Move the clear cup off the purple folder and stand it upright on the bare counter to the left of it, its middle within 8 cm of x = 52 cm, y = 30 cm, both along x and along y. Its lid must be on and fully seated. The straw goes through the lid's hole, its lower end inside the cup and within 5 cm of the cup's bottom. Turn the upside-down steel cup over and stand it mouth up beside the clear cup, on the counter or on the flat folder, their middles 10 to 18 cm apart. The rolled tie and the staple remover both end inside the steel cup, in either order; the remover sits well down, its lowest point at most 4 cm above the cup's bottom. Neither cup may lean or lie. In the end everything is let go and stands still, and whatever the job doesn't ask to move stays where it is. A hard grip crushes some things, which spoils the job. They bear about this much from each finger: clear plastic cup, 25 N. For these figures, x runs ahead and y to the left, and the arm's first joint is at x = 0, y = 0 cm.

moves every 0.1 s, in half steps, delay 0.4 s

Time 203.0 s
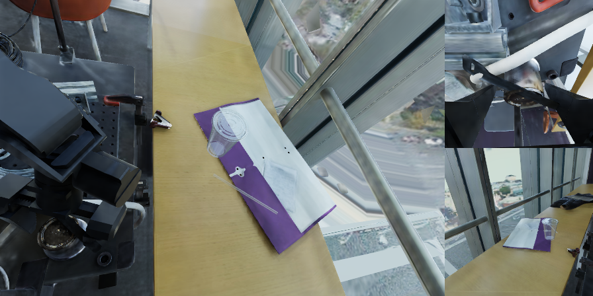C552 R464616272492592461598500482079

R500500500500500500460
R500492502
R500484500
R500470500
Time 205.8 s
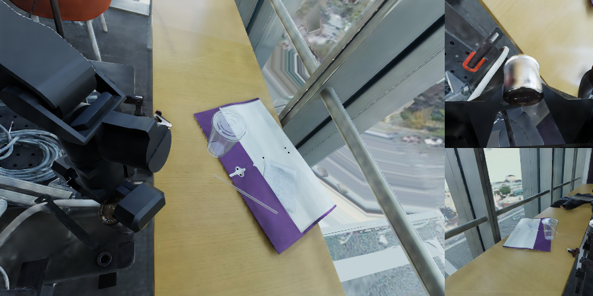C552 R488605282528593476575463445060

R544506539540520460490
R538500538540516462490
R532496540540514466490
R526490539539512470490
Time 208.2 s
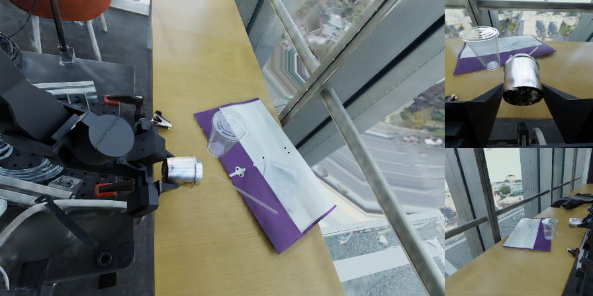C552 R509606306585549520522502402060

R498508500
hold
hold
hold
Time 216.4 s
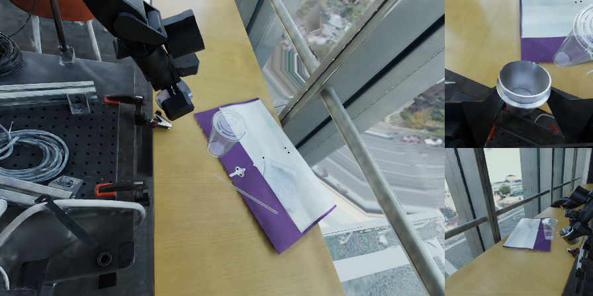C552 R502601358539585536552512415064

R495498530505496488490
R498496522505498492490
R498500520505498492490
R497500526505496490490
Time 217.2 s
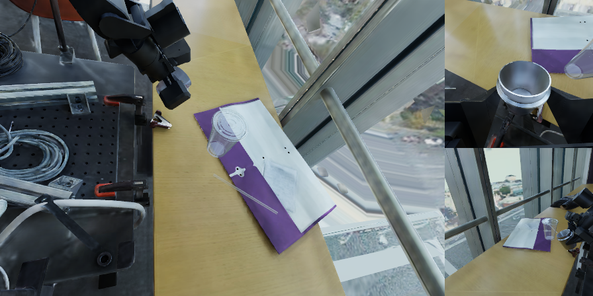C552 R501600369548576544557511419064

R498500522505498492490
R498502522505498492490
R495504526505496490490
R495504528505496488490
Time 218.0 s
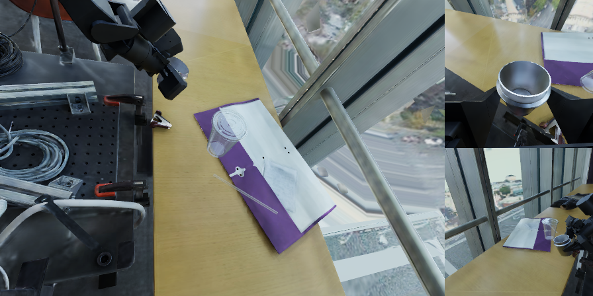C552 R499601379554565553563509423064

R496504522505498492490
R495504526505496490490
R497504528505496488490
R495504530507496489490
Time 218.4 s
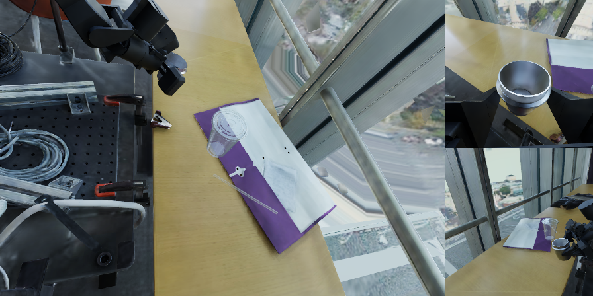C552 R497602385557559557566508426064

R495506528507496491490
R493504529505496490490
R496502522505498492490
R496506522505498492490
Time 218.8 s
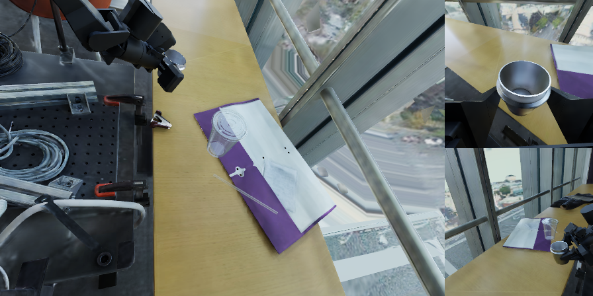C552 R497603390559553561569507427064

R497508524505498490490
R495508528505496488490
R497508526507496489490
R497510526505496490490
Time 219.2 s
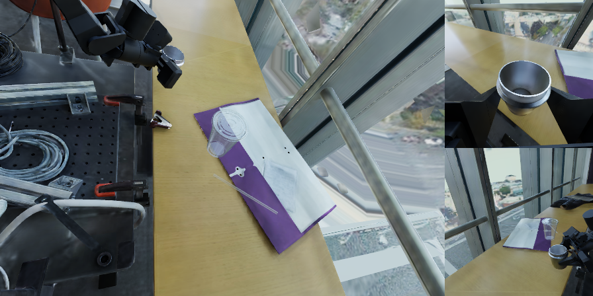C552 R496604395561547564570505429064

R495510528505496490490
R495506526505498490490
R495506526505498494490
R497506528
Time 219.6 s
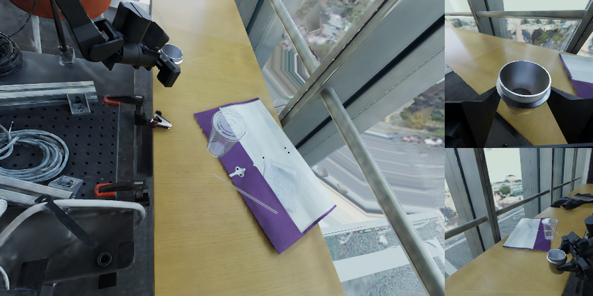C552 R495607400562541567573503431064

R497510528
R499508526
R497506526
R497504524
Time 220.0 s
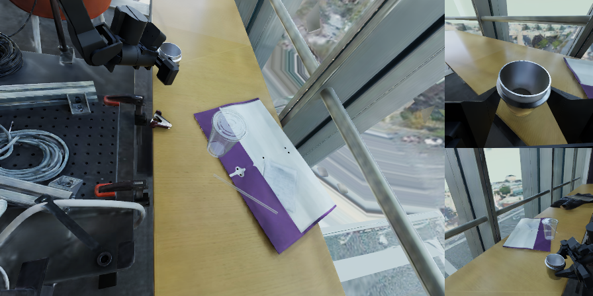C552 R494608406563536569574501433064

R498504520
R498504518
R499504512
R499502510
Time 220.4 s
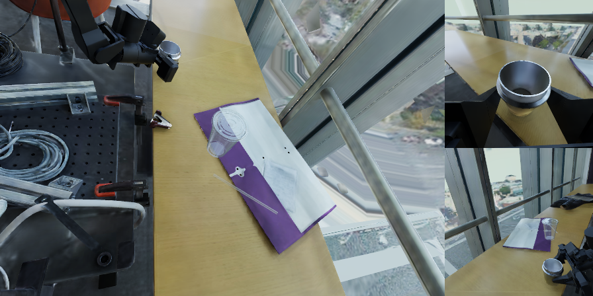C552 R493610411562536570574501433064

R497504512
R499506512
R501504512
R499504510
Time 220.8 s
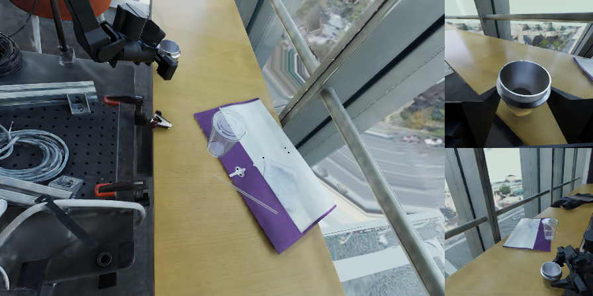C552 R492612414562536570574501433064

R499504508
R499502510
R499502510
R499504508
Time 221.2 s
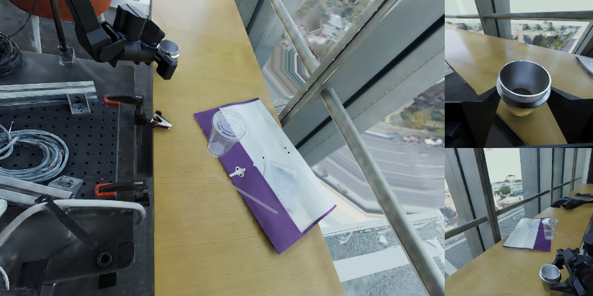C552 R492613416562536570574501433064

R499502510
R499504506
R500504502
R502508500
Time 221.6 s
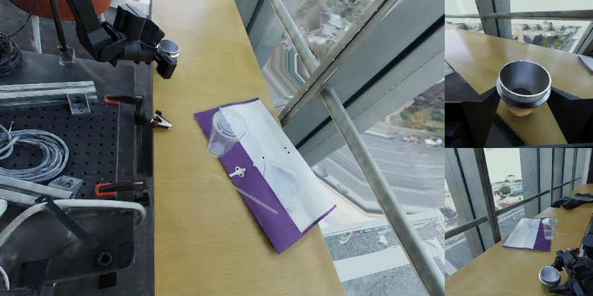C552 R492614417562536570574501433064

R502508500
R502508500
R500504502
hold
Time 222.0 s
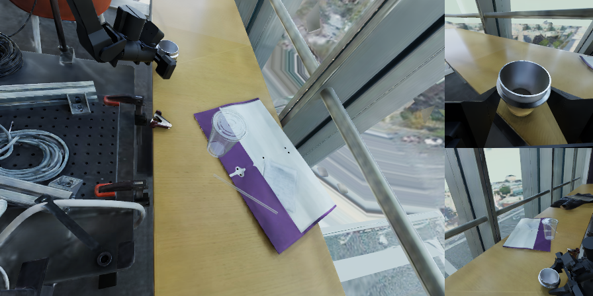C552 R491615418562536570574501433064

hold
hold
hold
hold
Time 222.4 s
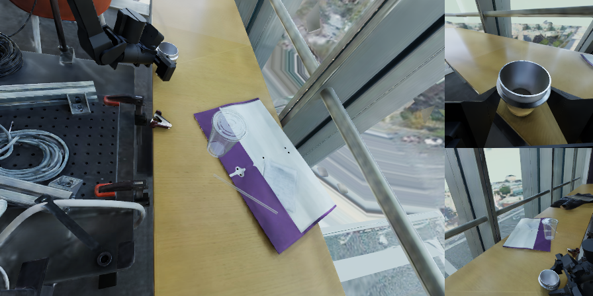C552 R491617418562536569574501433064

R500500500500500500523
R500498500500500500523
R500498500500500500522
hold
R497476494
R489452489
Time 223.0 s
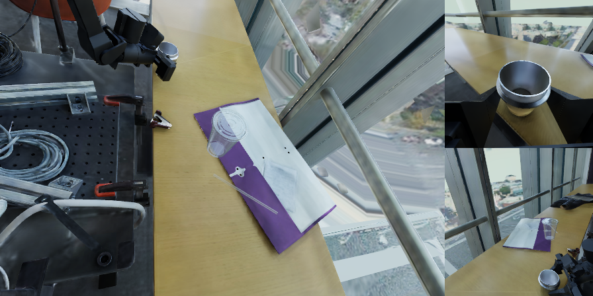C552 R491617418562536569574501433074

R486438484
R486438484
R493442489
R496448496
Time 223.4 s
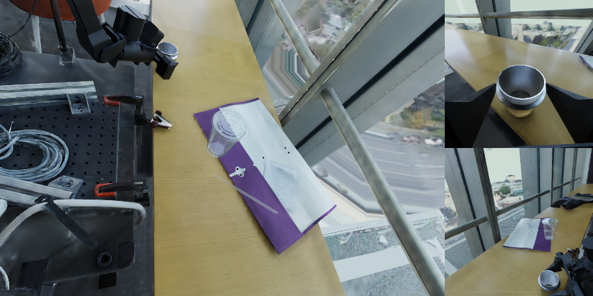C552 R491613418562536570574501433086

R498472498
R500490500
hold
hold
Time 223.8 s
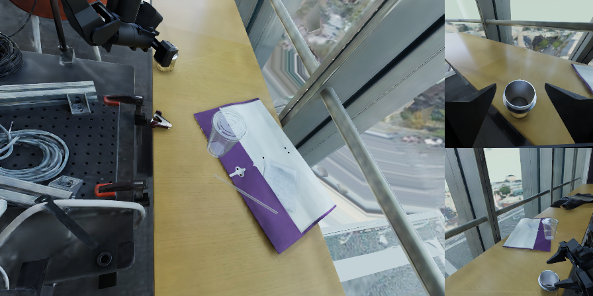C552 R489601416562535570574501433086

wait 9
R504504496
R518508484496504504500
R536514466493510505500
R554522447489516509500
R568526429487520513500
R578532408482524516500
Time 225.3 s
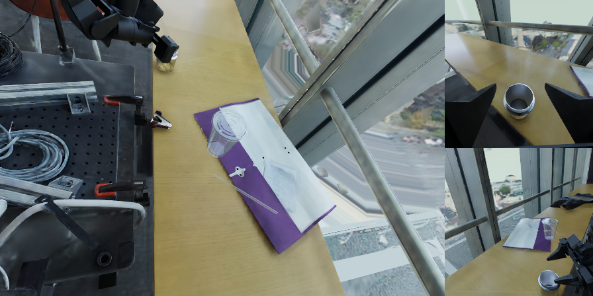C552 R490599415563536569574501432086

R582534386482528518500
R582534370482532520500
R578536351481534524500
R570536332481536528500
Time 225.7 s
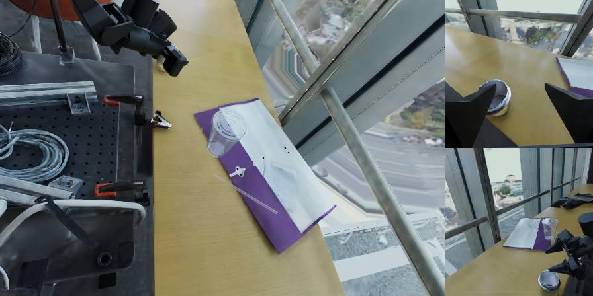C552 R501603404567546558565501424086

R555536319483536532500
R538532309484538535500
R519530303486538535500
R499524301490540537500
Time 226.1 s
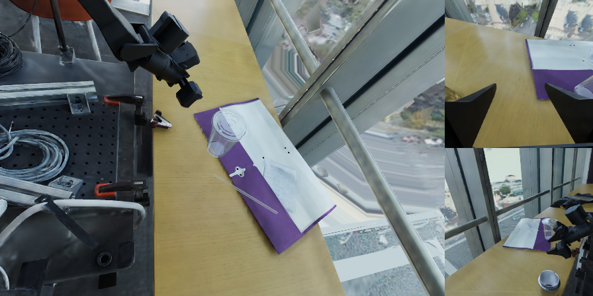C552 R517610377569562536547499412086

R481520303492540537500
R462512311496540538500
R444508321498538536500
R431504334502536536500
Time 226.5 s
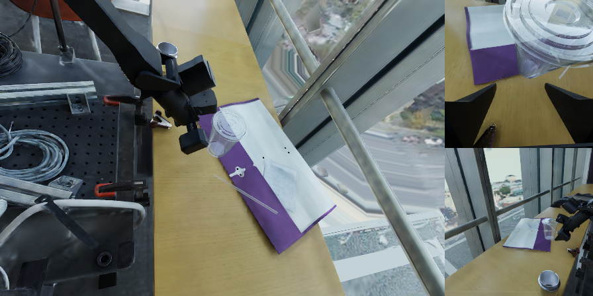C552 R524615338559580511522497403086

R421496349504534535500
R416494366507534533500
R413492388509530529500
R415488407509528525500
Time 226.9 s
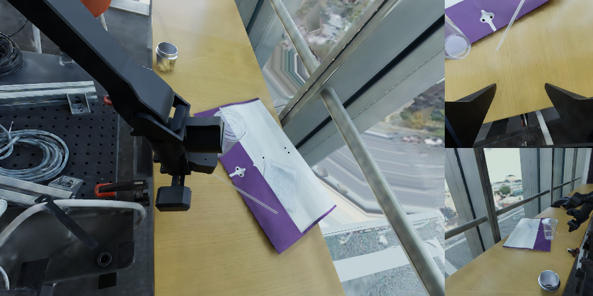C552 R516617301537593496495497400086

R420488423510524523500
R430488438508520519500
R443488454506516515500
R459492470505512511500
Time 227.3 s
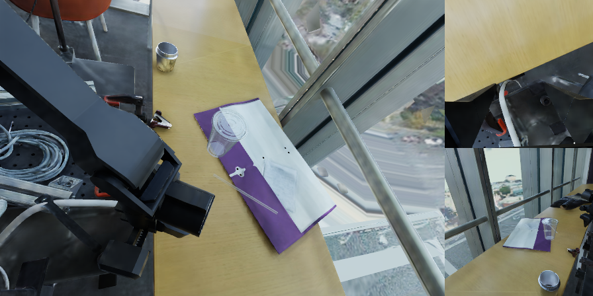C552 R500615276515599494473499404086

R476494483503506506500
R490498495
hold
hold
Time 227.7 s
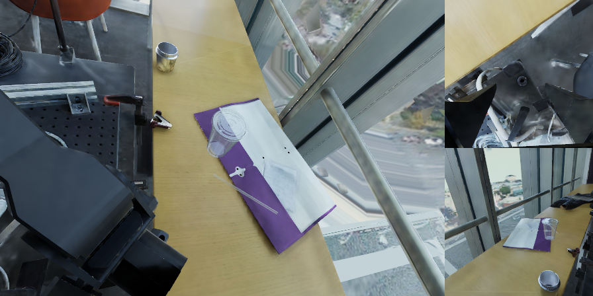C552 R487612264502600499461500408086

hold
hold
hold
R500520500
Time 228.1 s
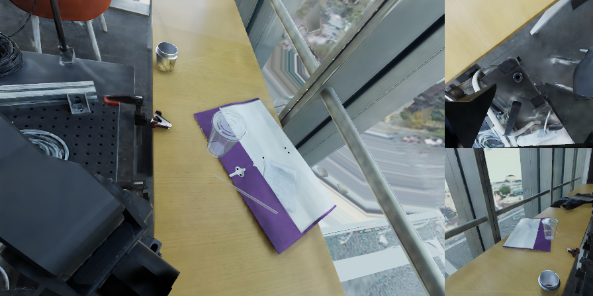C552 R485612263501600500459500409086

R498560504
R495592512
R493580513
R495538508
R500506502
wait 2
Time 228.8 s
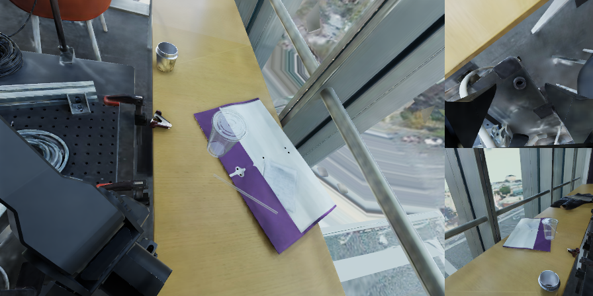C552 R484624264501600500460500408086

hold
R502500500500500498460
R500502500502500500460
R500500500500500500460
